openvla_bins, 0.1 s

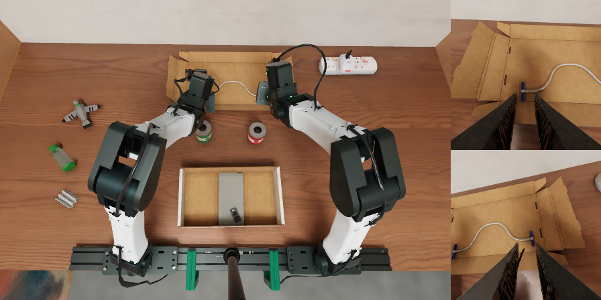R 141 -199 813, -6 -42 91, 99 8 10, 26. L -85 -182 840, -1 -44 90, 100 -3 0, 30. Camera 790, 1 -32 -95

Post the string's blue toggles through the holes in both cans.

127 128 131 130 128 126 70 128 128 128 128 128 128 77
